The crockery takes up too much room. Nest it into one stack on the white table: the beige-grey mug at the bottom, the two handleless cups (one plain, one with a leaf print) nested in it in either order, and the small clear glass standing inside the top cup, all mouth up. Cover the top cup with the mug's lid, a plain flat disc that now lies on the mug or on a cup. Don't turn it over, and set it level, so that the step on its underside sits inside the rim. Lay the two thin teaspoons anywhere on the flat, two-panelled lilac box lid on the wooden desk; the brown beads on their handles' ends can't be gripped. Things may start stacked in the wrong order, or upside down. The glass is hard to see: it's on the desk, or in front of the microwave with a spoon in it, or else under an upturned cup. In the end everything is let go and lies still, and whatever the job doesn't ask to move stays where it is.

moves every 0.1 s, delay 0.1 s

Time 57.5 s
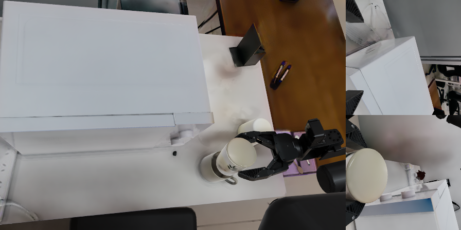C566 R591672281407533484492522597079e663639205 L447629287530557577593499465108e458626174

R500510500e506495504
R499506505e509494508
R500505508
R499506502509500500490
R500507494517500501490
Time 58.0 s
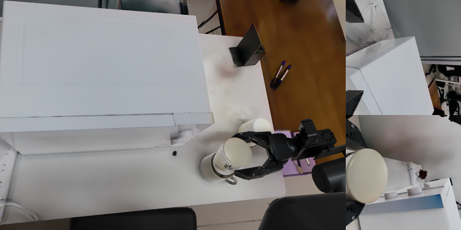C566 R590676283407533485491520598079e664639207 L447629287530557577593499465108e458626174

R501512491512500501490
R502514493506501501490
R501514495505501501490
R501514494505500500490e499500495
R500515496e500500500
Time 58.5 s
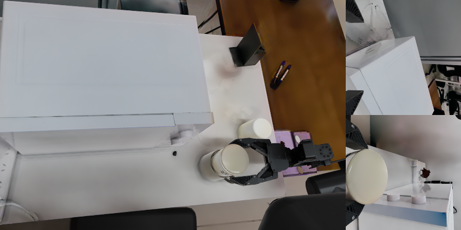C566 R591682280406534491491501600079e661640201 L447629287530557577593499465108e458626174

R501516497
R500514500
R499507501500500500530
R499502501500500500530
R500500501500500500525
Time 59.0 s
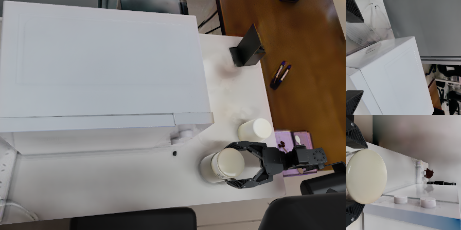C566 R591688279406534491491500600090e660641202 L447629287530557577593499465108e458626174

R500500500500500500510
hold
hold
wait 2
R500484500
R500468500
